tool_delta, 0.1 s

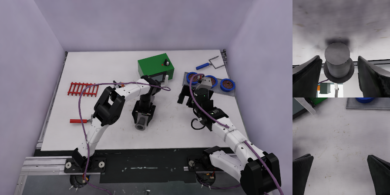R 225 797 476, -3 51 86, 97 22 -10, 92. L -24 919 390, -8 94 -33, 97 -1 -24, 63. Camera 941, 0 86 51, 100 0 0

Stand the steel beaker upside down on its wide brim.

R500500500 L503498500499498499460
